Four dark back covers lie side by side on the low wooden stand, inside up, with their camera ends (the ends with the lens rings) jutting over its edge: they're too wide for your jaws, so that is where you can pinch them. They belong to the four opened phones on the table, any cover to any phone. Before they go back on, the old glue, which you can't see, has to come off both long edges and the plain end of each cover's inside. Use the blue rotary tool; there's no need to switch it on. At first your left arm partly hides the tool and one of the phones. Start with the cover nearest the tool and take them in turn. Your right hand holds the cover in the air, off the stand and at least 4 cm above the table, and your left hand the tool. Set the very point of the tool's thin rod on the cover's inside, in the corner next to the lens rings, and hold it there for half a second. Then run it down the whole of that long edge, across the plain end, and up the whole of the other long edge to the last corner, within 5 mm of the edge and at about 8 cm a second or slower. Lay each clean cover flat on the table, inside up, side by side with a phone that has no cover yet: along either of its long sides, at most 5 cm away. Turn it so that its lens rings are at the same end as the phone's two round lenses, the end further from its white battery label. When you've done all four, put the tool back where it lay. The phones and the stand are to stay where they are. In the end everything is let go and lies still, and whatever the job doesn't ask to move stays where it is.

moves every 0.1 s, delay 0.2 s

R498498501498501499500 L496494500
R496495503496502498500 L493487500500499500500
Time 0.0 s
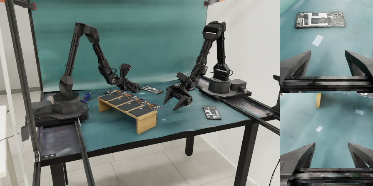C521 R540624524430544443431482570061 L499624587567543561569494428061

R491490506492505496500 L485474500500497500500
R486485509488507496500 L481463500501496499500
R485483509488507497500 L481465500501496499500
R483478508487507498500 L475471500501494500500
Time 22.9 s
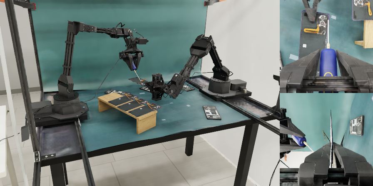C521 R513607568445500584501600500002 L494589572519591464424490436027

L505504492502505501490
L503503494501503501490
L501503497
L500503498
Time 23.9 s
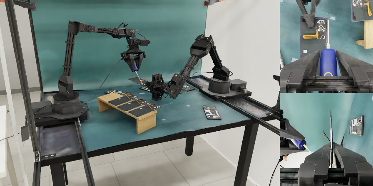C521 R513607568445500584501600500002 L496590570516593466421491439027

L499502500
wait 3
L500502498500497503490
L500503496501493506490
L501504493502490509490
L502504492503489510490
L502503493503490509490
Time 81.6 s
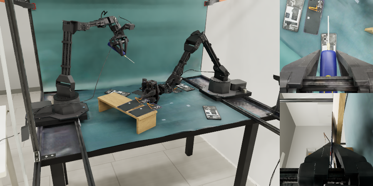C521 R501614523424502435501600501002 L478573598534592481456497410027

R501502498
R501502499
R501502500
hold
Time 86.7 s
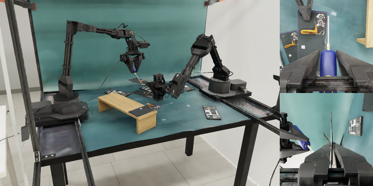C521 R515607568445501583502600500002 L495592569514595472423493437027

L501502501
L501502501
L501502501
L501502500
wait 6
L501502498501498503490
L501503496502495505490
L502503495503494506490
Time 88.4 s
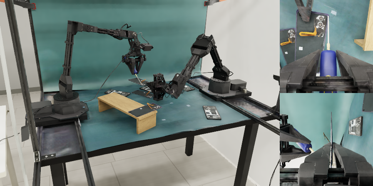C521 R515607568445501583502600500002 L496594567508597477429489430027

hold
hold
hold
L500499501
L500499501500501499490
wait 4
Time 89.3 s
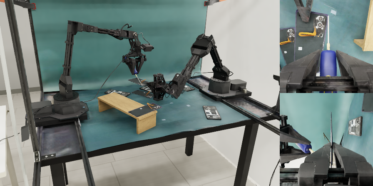C521 R515607568445501583502600500002 L496594567508597478429490430027

L498499504500499500490
L496499507
L493500512
L489500517501499499490
L487501519
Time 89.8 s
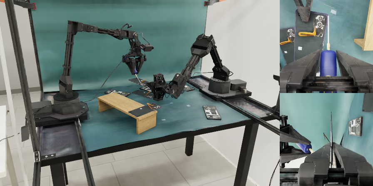C521 R515607568445501583502600500002 L494594569508597478428490431027

L488500519
L487500517
L487501516501498500490
L486501517501497500490
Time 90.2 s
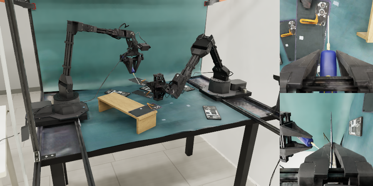C521 R515607568445501583502600500002 L490594575508597479429491430027

L487500517501496500490
L486500517500495500490
L485501517500494500490
L485501516500494501490
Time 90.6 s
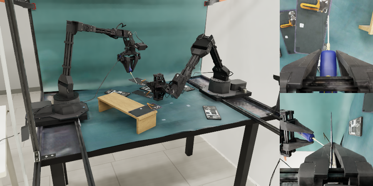C521 R515607568445501583502600500002 L486594580509598480431492428027

L485501516501493501490
L485501515500492501490
L485500515500492501490
L484501514500491501490
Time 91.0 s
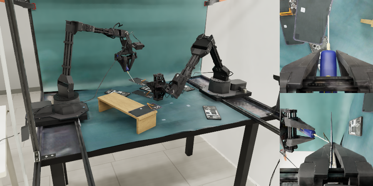C521 R515607568445501583502600500001 L482594585509598482436492424027

L484501515500490501490
L484500514500489501490
L484500513500488501490
L489501509499492501490
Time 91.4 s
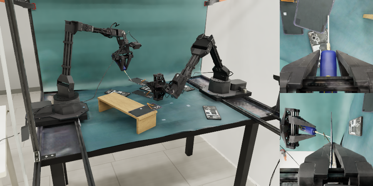C521 R515607568445501583502600500002 L477595590510598483444491417027

L490501507499492501490
L491500506499492501490
L492500506500493501490
L492501506500494501490
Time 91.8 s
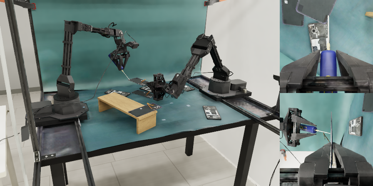C521 R515607568445501583502600500002 L474595593510598483452490413027

L492500506500494500490
L493500505499494500490
L493500504499495500490
L495500503499495500490
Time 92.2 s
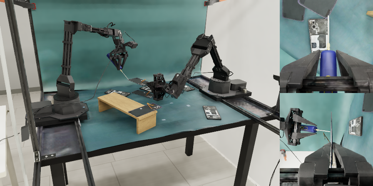C521 R515607568445501583502600500002 L471595594510598484457490410027

L499501500499497500490
L502500498500499500490
L502500497
hold
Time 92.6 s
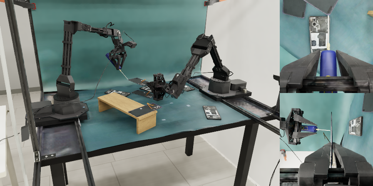C521 R515607568445501583502600500002 L470595595510598484460490409027

L501501498
L501500498
L501500498
hold
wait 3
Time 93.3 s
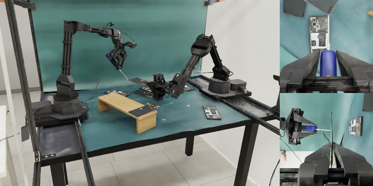C521 R515607568445501583502600500002 L471595595511598484460489409027

hold
L499498501499502497490
L499497503498504493490
L499498502498504495490
L499499502500503498490
L499500500501500502490
L500501499502498504490
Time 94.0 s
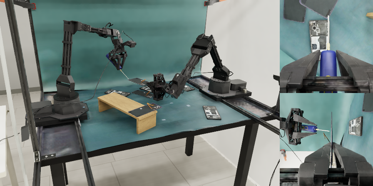C521 R515607568445501583502600500002 L471595595514597482456490411027

L500500499501498504490
hold
L502500500501500500490
L504499502
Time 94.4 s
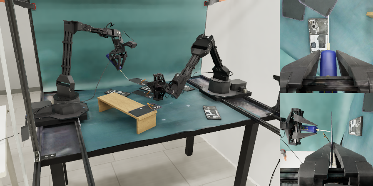C521 R515607568445501583502600500002 L471595594511598483458489410027

L507499503503498498490
L509499505503498498490
L511499506504498497490
L512499507505497497490
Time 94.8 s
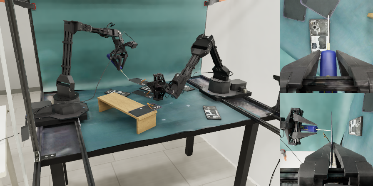C521 R515607568445501583502600500002 L473595595513598486459492409027

L513499509506497497490
L514499509507498497490
L514499509507499497490
L513499509507499497490
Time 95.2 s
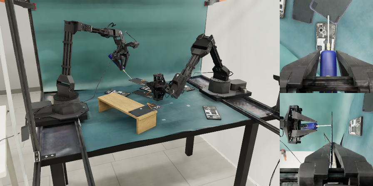C521 R515607568445501583502600500002 L478595597516598492462499408027

L509499506505499498490
L507499506505499499490
L506499506505500500490
L507499506505500500490
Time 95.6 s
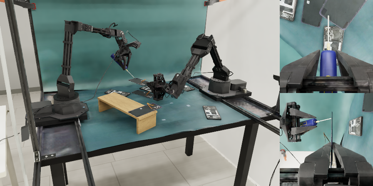C521 R515607568445501583502600500002 L481595599518598498463505407027

L505499504504500499490
L506498505504500499490
L505498506504500500490
L504498504503500500490
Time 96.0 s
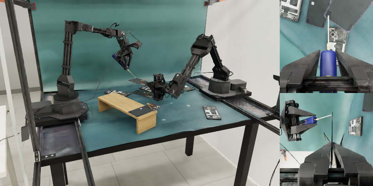C521 R515607568445501583502600500002 L483595600519598502463509408027

L503499503
L502498504
L501498503
L501498503
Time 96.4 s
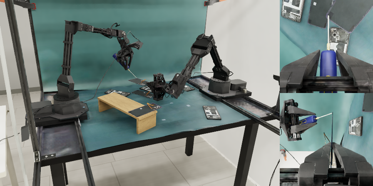C521 R515607568445501583502600500002 L483595600518598504462511408027

L501498503
L501499503
L501499503
L501499502
L501499501
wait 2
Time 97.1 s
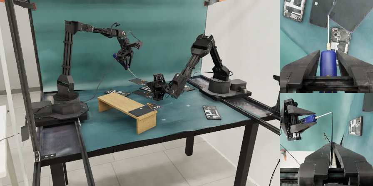C521 R515607568445501583502600500002 L484595600519598505463512408027

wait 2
L498500500497497497490
L497499500493494494490
L493497500489491491490
L489495501486488489490
L493494497487491490490
L498494492488496492490
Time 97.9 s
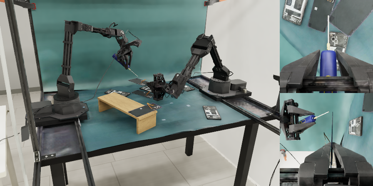C521 R515607568445501583502600500002 L483593600529595495473503404027

R500500500502500501499 L509497479492508496490
R500500500504500503499 L515499470496517499490
R500501500505500503499 L519501465498521501490
R500503500506500503499 L521502461498523502490
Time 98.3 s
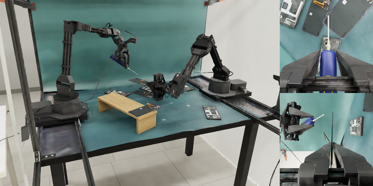C521 R515606568445498583499600502002 L485592594532593485465497407027

R500505500505500501499 L518501461499523502490
R500506500 L514501465499522502490
R500507500 L508501476499515502490
R500507500 L505501479499512502490
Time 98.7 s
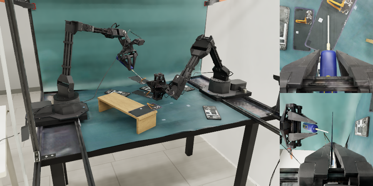C521 R515605568445494583496600505002 L491592582526594477443495418027

R500507500 L504501482499511501490
R500505500 L504501482499511501490
R500503500 L504501482499511501490
L502501487499508501490
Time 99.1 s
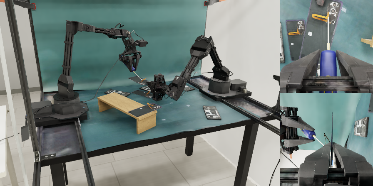C521 R515606568445493583497600506002 L493592576521594474433494426027

L501501490499506501490
L501501492500505501490
L502502491501506501490
L503502490501507501490
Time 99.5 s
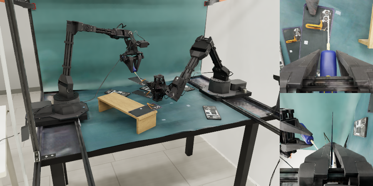C521 R515607568445493583497600506002 L494592573518594472428493431027

L503502490501507501490
L501502493500505501490
L500501496
L499501498
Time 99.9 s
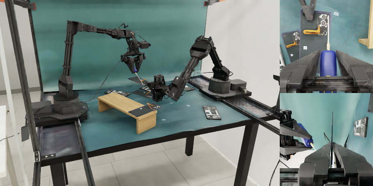C521 R515607567445493583497600506002 L496593570515595473423494436027

L498502499
L499501499
L499501499
L499502499
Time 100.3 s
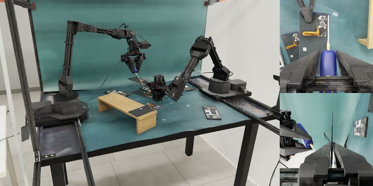C521 R515607567445493583497600506002 L495593570515595473423494437027

hold
hold
hold
L499502498501497503490
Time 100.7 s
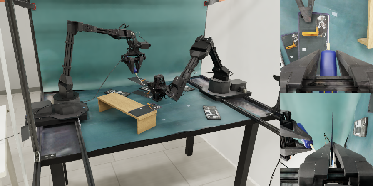C521 R515607567445493583497600506002 L495593569514595473423493437027

L500502496503495506490
L501503494504494507490
L501503493505495508490
L500502495503497505490
L500501498502499502490
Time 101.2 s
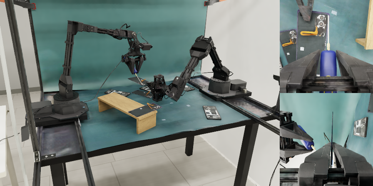C521 R515607567445493583497600506002 L495594568508597477428490432027

hold
hold
hold
hold
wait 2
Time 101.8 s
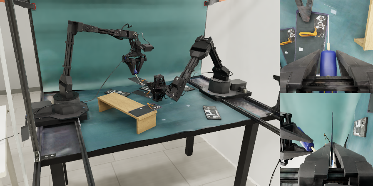C521 R515607567445493583497600507002 L496594567507597478428490431027

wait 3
L497500503
L495500506
L492500512500501499490
L488500517
L485500521
L484500521500499499490
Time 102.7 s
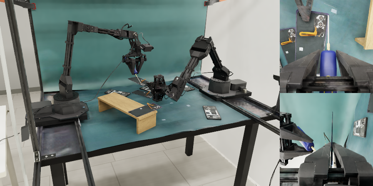C521 R515607568445493583497600507002 L495594569508597479427491433027

L485500521
L485500519500499499490
L485500519500498499490
L485500519500497499490
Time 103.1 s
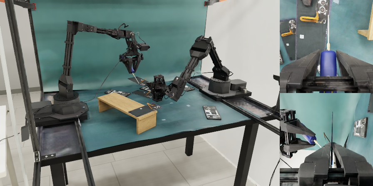C521 R515607568445493583497600507002 L489594576509597479427492432027

L484500518500496499490
L484500518500496499490
L484500517499495499490
L483500517499494499490
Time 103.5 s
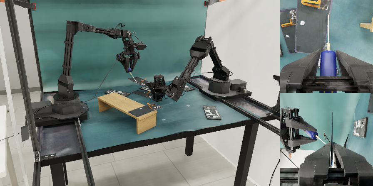C521 R515607568445493583497600507002 L485594582510597480430493429027

L483500517499494500490
L483499516499493500490
L483500515499493500490
L483500515499492500490
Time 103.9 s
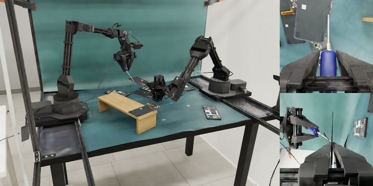C521 R515607568445493583497600507001 L481595587512597481435493425027

L483499515499490500490
L483499515499490500490
L488499510499493499490
L489499509499493499490
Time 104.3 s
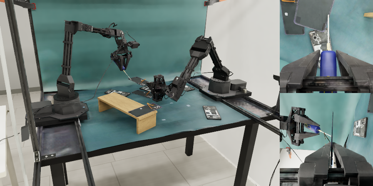C521 R515607568445493583497600507002 L476595591513597481442492419027

L489499508499493500490
L490499507499494500490
L491499506499495500490
L491499506499494500490
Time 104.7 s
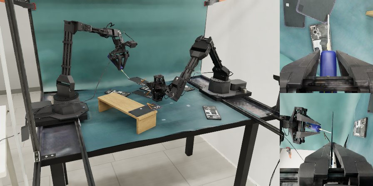C521 R515607568445493583497600507002 L473595594514597482448492415027

L492499505499495500490
L493499505499496499490
L493499504499497499490
L497499501
